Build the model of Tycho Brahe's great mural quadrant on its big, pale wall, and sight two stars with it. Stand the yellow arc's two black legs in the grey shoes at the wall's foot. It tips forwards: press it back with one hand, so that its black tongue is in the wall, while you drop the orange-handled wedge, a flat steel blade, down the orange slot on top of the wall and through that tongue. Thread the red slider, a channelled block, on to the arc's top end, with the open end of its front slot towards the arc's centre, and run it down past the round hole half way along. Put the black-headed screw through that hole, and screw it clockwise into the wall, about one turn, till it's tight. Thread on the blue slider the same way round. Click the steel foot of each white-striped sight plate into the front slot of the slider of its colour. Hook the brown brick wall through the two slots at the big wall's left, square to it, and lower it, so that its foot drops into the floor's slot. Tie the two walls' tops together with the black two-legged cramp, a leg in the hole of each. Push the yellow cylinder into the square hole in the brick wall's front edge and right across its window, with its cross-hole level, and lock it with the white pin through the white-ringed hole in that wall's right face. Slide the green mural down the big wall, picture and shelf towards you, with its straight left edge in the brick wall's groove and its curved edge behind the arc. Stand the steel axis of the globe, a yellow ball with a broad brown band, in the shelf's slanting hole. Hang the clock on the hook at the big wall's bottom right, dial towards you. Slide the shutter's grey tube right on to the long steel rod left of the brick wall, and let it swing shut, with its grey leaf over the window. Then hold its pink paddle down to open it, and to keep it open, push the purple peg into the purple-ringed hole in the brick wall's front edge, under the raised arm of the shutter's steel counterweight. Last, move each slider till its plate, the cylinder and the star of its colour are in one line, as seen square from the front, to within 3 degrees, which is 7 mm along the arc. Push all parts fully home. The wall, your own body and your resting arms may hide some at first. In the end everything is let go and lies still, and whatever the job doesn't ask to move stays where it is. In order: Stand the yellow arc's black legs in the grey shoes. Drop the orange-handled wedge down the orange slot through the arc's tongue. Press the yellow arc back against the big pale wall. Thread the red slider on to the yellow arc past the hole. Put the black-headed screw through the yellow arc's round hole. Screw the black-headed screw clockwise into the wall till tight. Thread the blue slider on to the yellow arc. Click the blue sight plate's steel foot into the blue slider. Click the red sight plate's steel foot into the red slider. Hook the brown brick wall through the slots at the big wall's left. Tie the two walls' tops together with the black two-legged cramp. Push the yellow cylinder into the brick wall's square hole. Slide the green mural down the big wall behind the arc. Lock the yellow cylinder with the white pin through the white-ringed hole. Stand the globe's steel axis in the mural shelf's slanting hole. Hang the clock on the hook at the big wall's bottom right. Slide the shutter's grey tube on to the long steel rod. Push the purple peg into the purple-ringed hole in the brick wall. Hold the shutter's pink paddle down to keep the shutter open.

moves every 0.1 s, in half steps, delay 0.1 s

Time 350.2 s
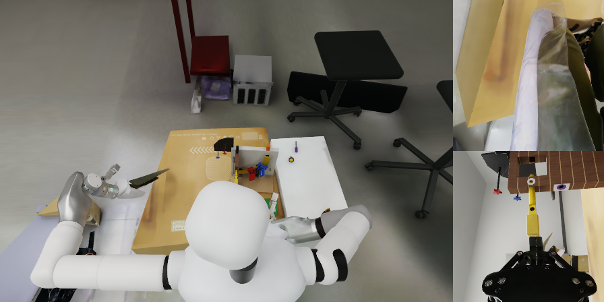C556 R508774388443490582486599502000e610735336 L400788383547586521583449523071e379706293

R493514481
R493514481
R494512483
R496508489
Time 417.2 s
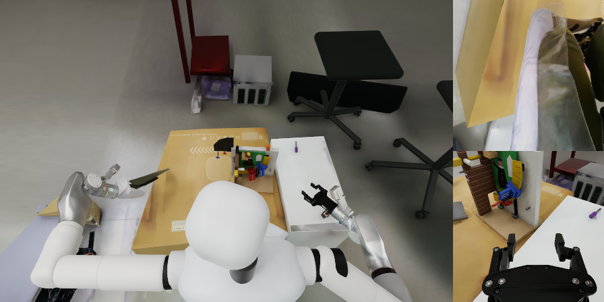C556 R590779386441521578580500560052e622732263 L400788383547586521583449523071e379706293

R578508458487516494500e500458461
R569506461487514494500e500460466
R561502464487512494500e500462472
R554498467490510495500e500464477
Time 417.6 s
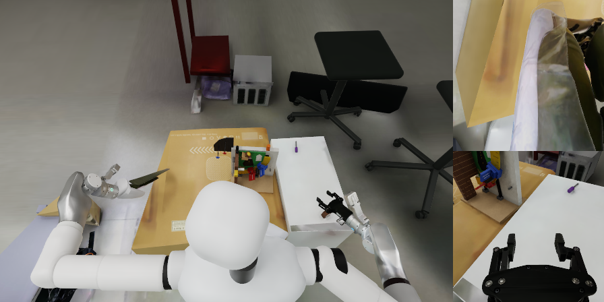C556 R605779378450531581585502552052e622724256 L400788383547586521583449523071e379706293

R547498472492508495500e499468481
R540498475492506495500e498472484
R533496479494506496500e500476487
R526496484495506498500e498480490
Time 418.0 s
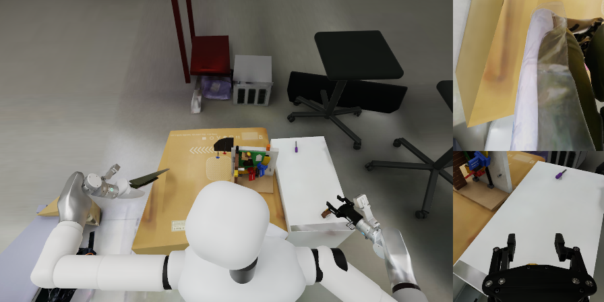C556 R613779373455537581588501548052e622718253 L400788383547586521583449523071e379706293

R519498489e500486494
R511498494e499492496
R505500496e499498498
hold
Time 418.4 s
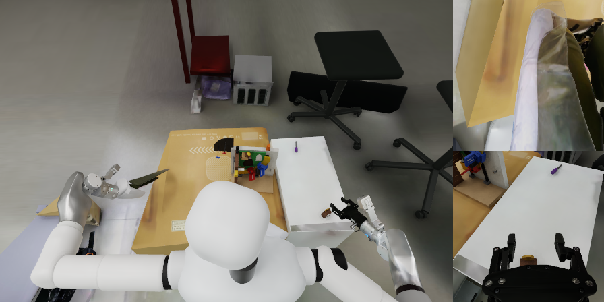C556 R615778372456538581588501547052e622716252 L400788383547586521583449523071e379706293

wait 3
R503530490
R502558482
R501554485
R500550487
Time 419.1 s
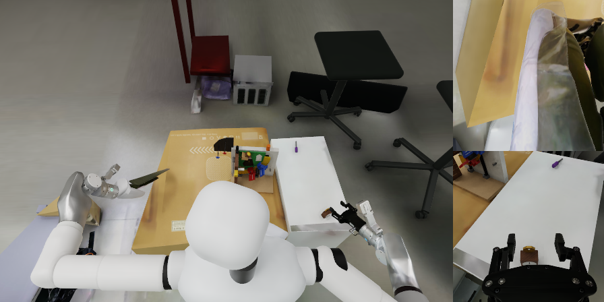C556 R615786369456538581588502547052e622718252 L400788383547586521583449523071e379706293

R501552487e493528505
R499554485e493528505
R500528496
R500524496
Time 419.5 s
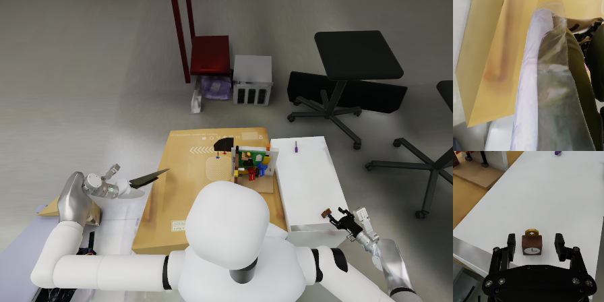C556 R616795367456538581588502547052e621722253 L400788383547586521583449523071e379706293

R500526496
R500528494
R500522496
R500518496
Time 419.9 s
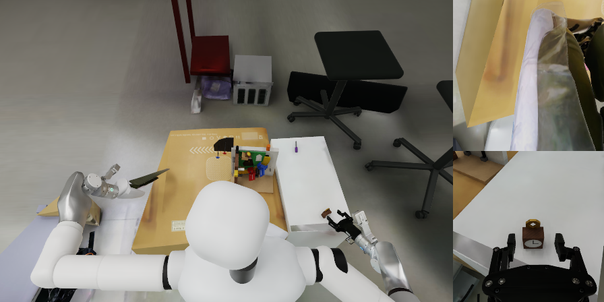C556 R616799365456538581588502547052e621724254 L400788383547586521583449523071e379706293

R499514496
R499514498
R499514498
R499514498
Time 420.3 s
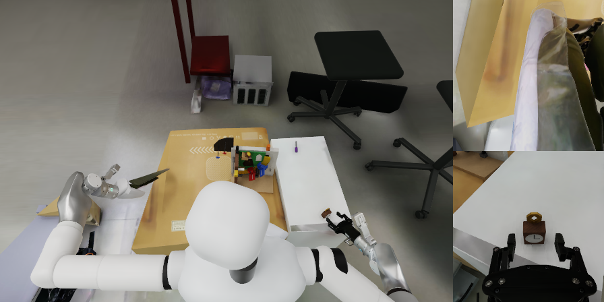C556 R616802365456538581588502547052e621725255 L400788383547586521583449523071e379706293

R499510498
R500506500
hold
hold
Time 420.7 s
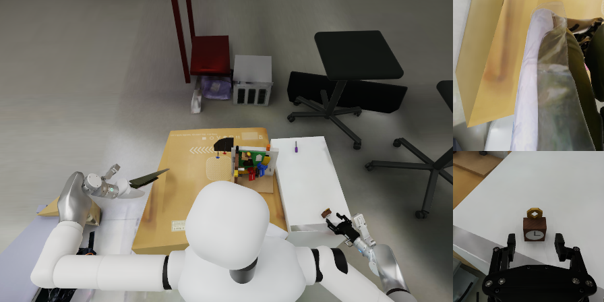C556 R616803364456538582588502547052e621727256 L400788383547586521583449523071e379706293

hold
R493514511499500498500
R489522521
R488518519
R491516516501500497500
R493514515
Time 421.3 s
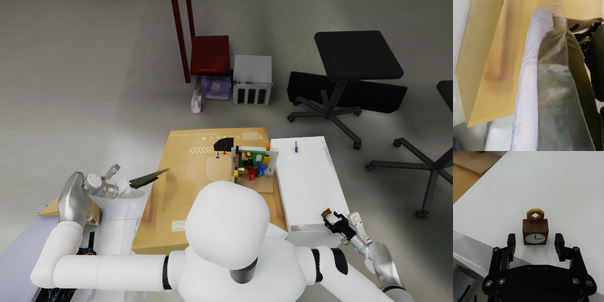C556 R614807368457538582589500546052e621729258 L400788383547586521583449523071e379706293

R492512514
R495510510
R498508505
R498508505
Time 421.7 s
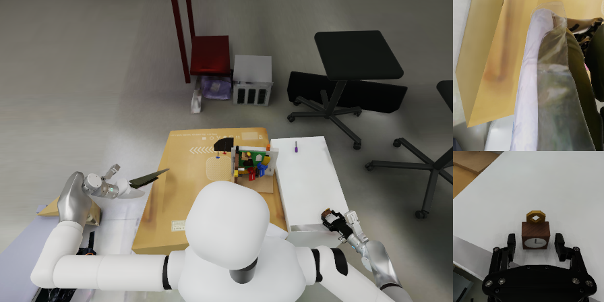C556 R613809370457538582589500546052e621731259 L400788383547586521583449523071e379706293

R496510508
R495510508
R496508508
R497504503
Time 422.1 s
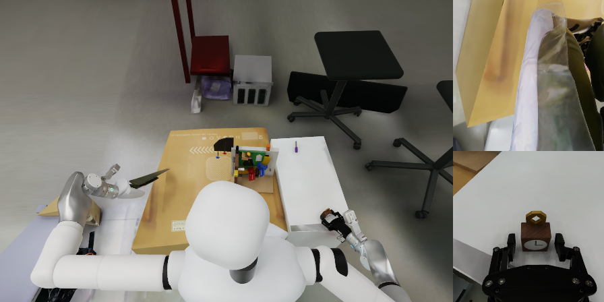C556 R612810371457538582589500546052e621733260 L400788383547586521583449523071e379706293

hold
R500502500499500498460
R500502500499500498460
R498500501500500500460
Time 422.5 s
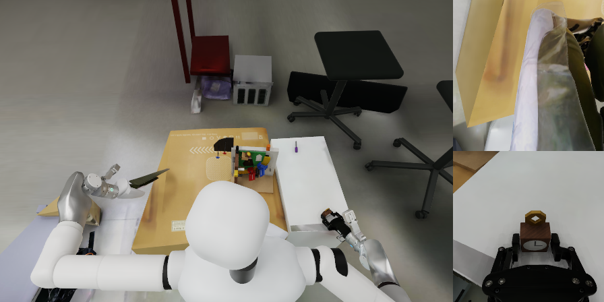C556 R612811372458539582589500546034e620733260 L400788383547586521583449523071e379706293

R497500499500500500467
R499500498500500500467
R499500498500498500467
hold
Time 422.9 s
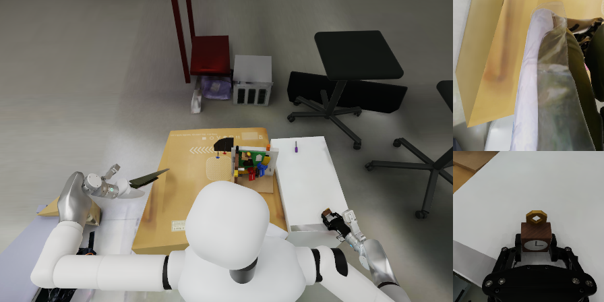C556 R612811371457539582589500546034e620733260 L400788383547586521583449523071e379706293

hold
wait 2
R497474510
R494450517
R470446524501504502490
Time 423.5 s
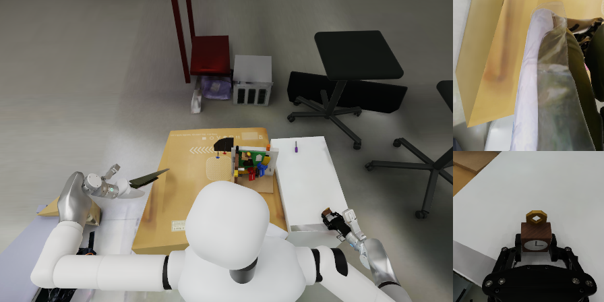C556 R612806373457539582588500547034e621732259 L400788383547586521583449523071e379706293

R449462523500506500490
R460480513
R457488512501504502490
R444492517500508500490
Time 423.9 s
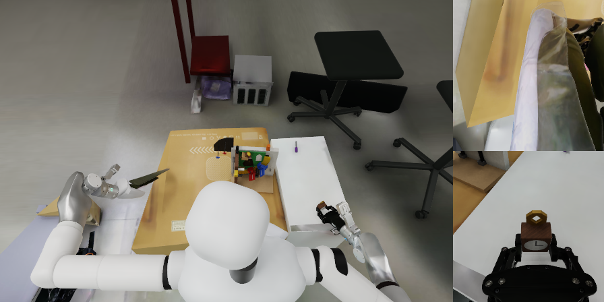C556 R604802377461540583590499543034e619731257 L400788383547586521583449523071e379706293

R433488514501506502490
R435490520501506504490
R433494527501508502490
R445494523501508502490
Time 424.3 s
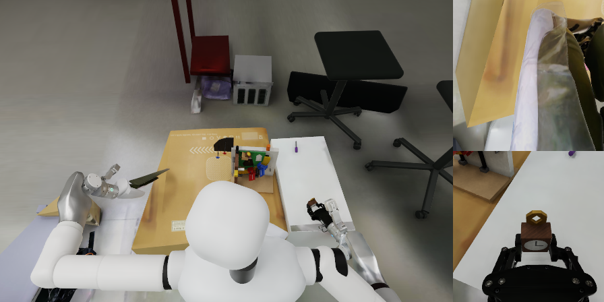C556 R591801381465540585592499538034e616735256 L400788383547586521583449523071e379706293

R446494527501510502490
R442502534501512502490
R440498533503510503490
R444502538501512502490
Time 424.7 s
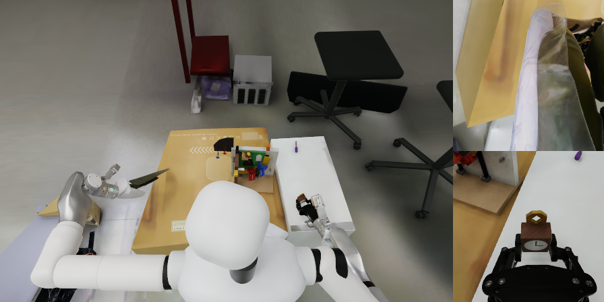C556 R581801387472540587595499531034e611743257 L400788383547586521583449523071e379706293

R442506545501516502490
R438504547503516503490
R441508548501518504490
R444512551500518504490
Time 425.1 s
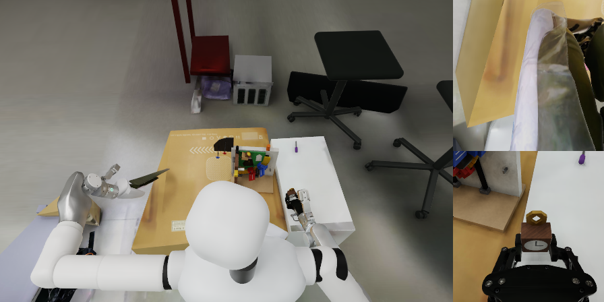C556 R571804395483540590598499519034e602754263 L400788383547586521583449523071e379706293

R443512553501518504490
R445514553501520502490
R442516551501520502490
R445512548501516504490
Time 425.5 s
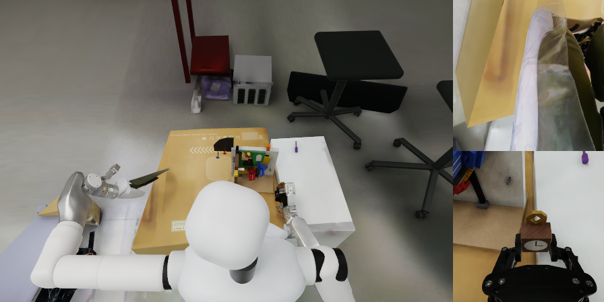C556 R561807405497540592600499504034e590764271 L400788383547586521583449523071e379706293

R454510543500512504490
R465508537499512503490
R471506532501510502490
R475506524501506502490
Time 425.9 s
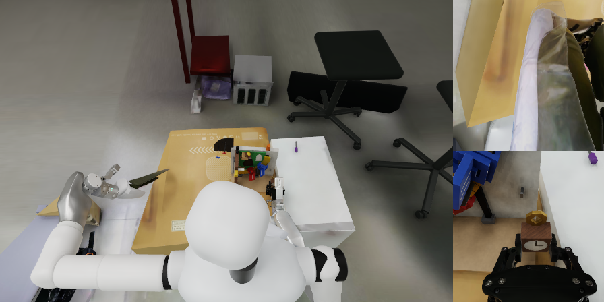C556 R554810413504540591600500496034e581769279 L400788383547586521583449523071e379706293

R485504516501504502490
R489502517
R494502517
R496502517
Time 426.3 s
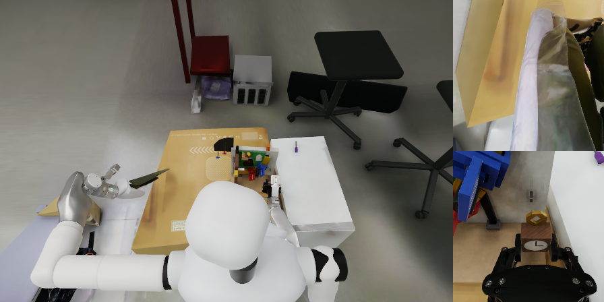C556 R552811416505540591600500494034e577771282 L400788383547586521583449523071e379706293

R496502512
R496502512500502500490
R494500513
R494500513
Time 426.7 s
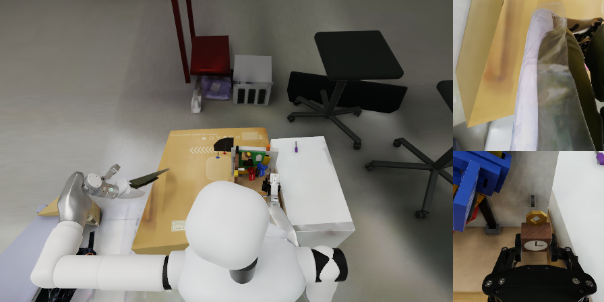C556 R551812418506540591600500494034e576771285 L400788383547586521583449523071e379706293

R496500508e507500512
Re509500507
hold
hold
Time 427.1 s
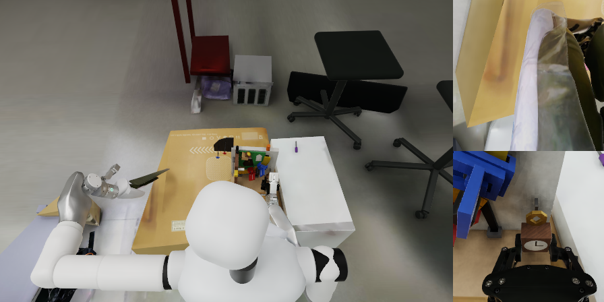C556 R551812419506540591600500494034e576771286 L400788383547586521583449523071e379706293

hold
R502498506
R502498510
R501498508
R501500508
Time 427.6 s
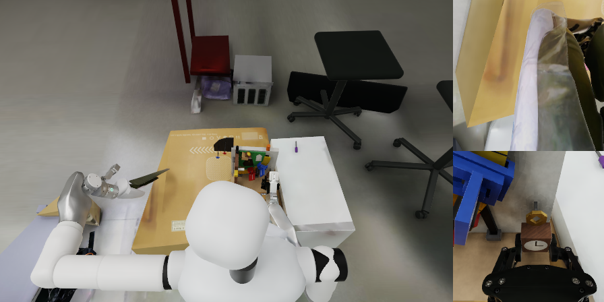C556 R551811421506540592600500494034e576771287 L400788383547586521583449523071e379706293

R501500508501502502490
R502500510
R501500508
R501498508
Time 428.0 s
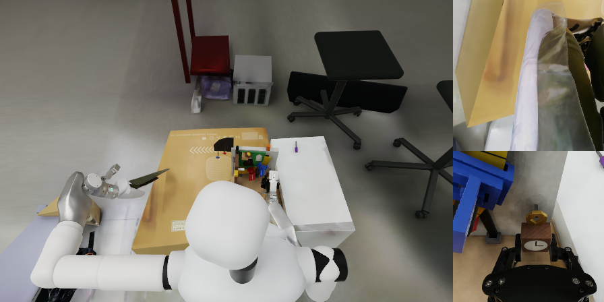C556 R551812422506540592600500493034e576771289 L400788383547586521583449523071e379706293

R501498508e509500512
R500500506e508498510
hold
hold
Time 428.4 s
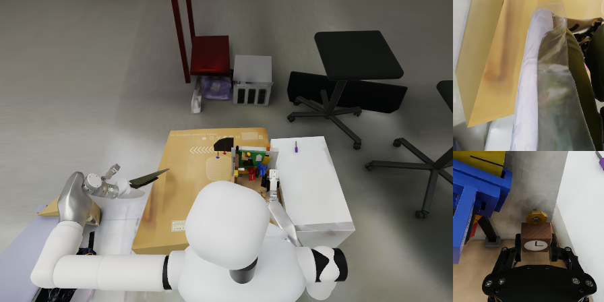C556 R551812423506540592600501493034e577771290 L400788383547586521583449523071e379706293

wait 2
R500500504
R501500508
R500500511
R500500511
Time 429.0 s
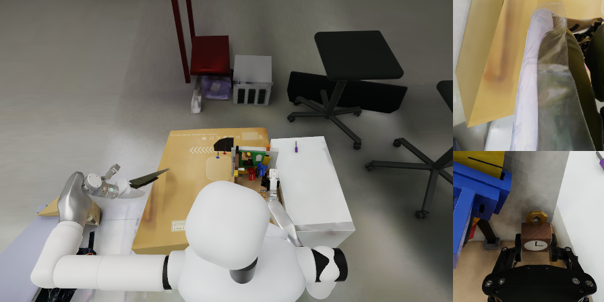C556 R552812424506540592600500493034e577771291 L400788383547586521583449523071e379706293

R501504508
R500508504
R499506503
hold
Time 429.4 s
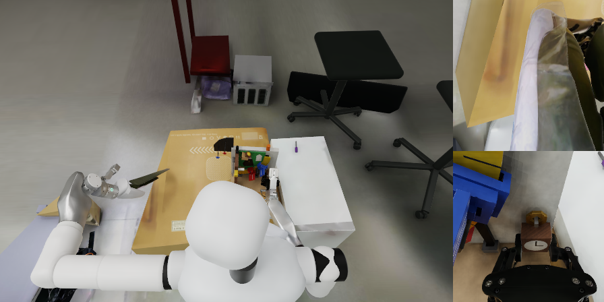C556 R551813426506540592600500493034e576771292 L400788383547586521583449523071e379706293

hold
hold
R500500500500500500514
R500500500500500500514
R500500500500500500512
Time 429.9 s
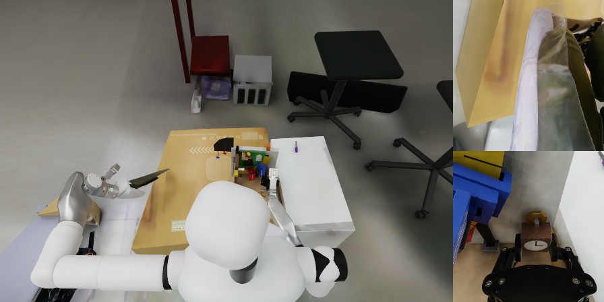C556 R551813426506540592600501493043e576771293 L400788383547586521583449523071e379706293

hold
hold
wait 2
R499490475
R496480450
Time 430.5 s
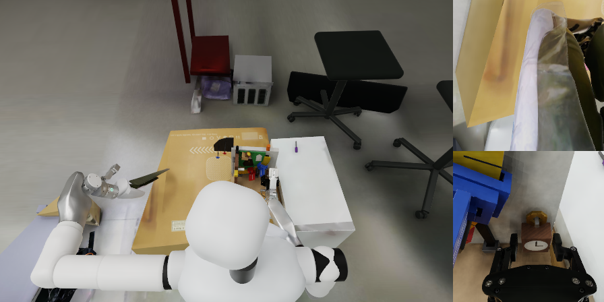C556 R551811425506539592600501493046e577771290 L400788383547586521583449523071e379706293

R486484439497490499500
R475492443496480500500
R468498450494470502500
R461504453494464502500
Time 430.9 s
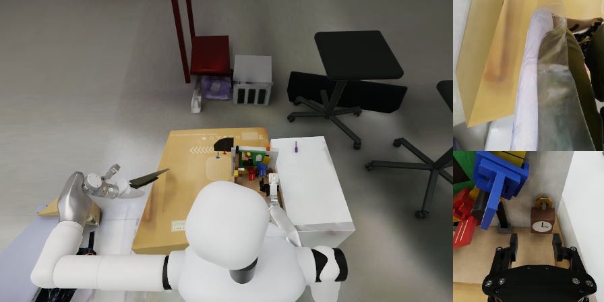C556 R546809414494541591600502506046e583769283 L400788383547586521583449523071e379706293

R464506456494464500500
R462506456494464500500
R461506459494462500500
R460508457492462501500
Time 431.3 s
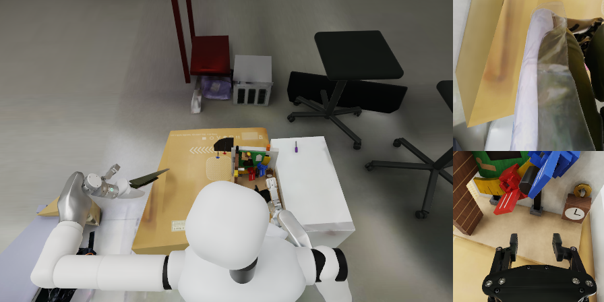C556 R537809406469544584594505533046e593765281 L400788383547586521583449523071e379706293

R463506458492462501495
R463504458494462500495
R464504460496464500495
R460504462494464502500
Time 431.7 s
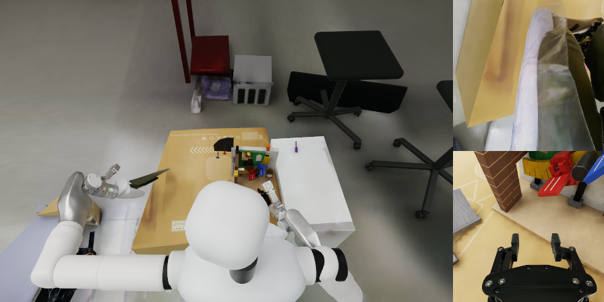C556 R529810397447547570582508557042e601761283 L400788383547586521583449523071e379706293

R462504461494462502500
R464504462494462500500
R464506462494464500500
R463506463494464500500
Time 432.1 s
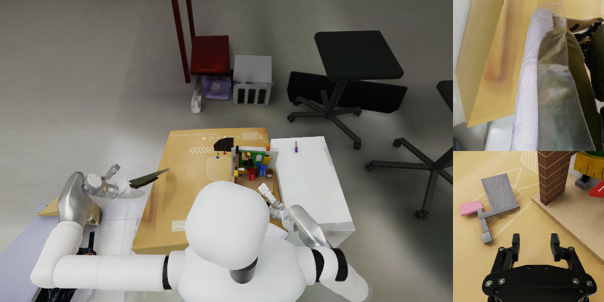C556 R520810389429549551563513577041e606759288 L400788383547586521583449523071e379706293

R466506466494466500500
R471504474496472501500
R477504479496478501500e493504522
R489504487497488499500
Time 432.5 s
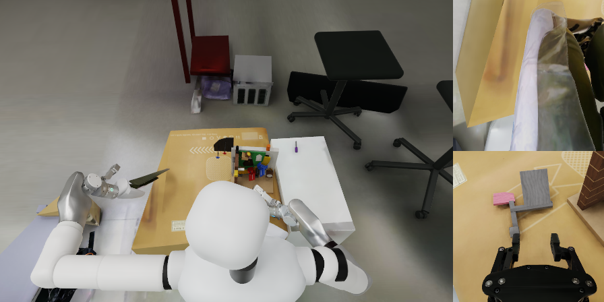C556 R513811382419550532545516588041e606759294 L400788383547586521583449523071e379706293

R488500492498490501495
R487500488498488501495
R487502488498488501500
R487502488498490501500
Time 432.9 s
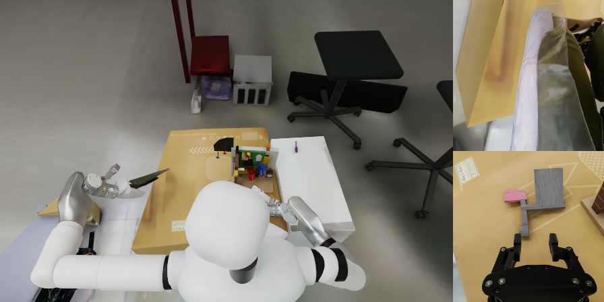C556 R511811380417550525538517591036e605759297 L400788383547586521583449523071e379706293

R488502492498492501500
R488500490498492501500
R489500489498492501500
R490502491498492501500
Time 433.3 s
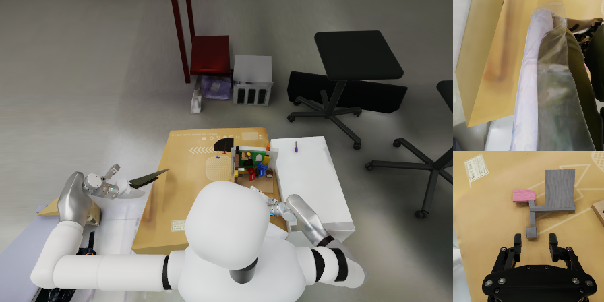C556 R509811379415549520533518593036e605760299 L400788383547586521583449523071e379706293

R494502496
hold
R499502496
R499502496
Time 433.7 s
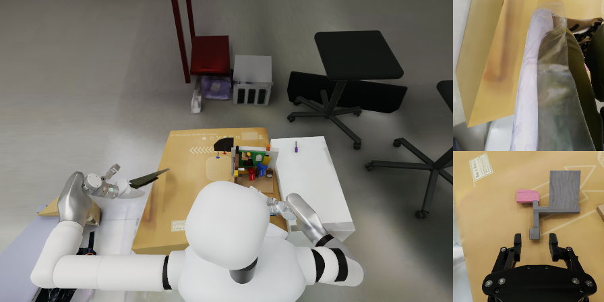C556 R509811378415549518531518593036e604760300 L400788383547586521583449523071e379706293

R499502496
R499502496
R499502496
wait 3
R487512500
R478522504
R478518504
R481514507
R485514506
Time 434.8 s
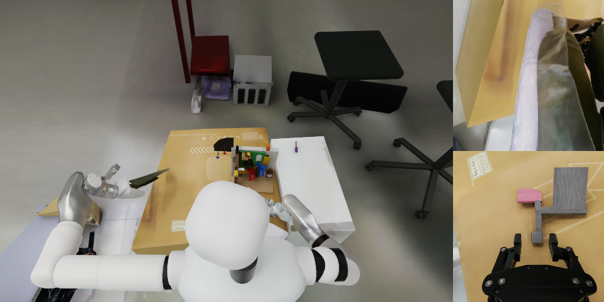C556 R505815378415550518531519593036e601761301 L400788383547586521583449523071e379706293

R484512504
R489508504
R491506505
R493506505
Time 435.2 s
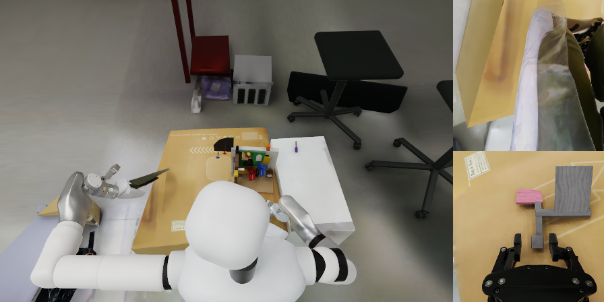C556 R503817379415549518531519593036e599763302 L400788383547586521583449523071e379706293

R491506504
R491508504
R493506503
R496502501
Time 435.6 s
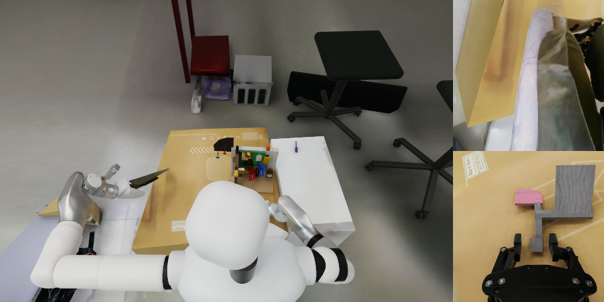C556 R501819379415549518531519593036e598763303 L400788383547586521583449523071e379706293

hold
R499500503501500502464
R499500503501500502464
R499500503502500499476
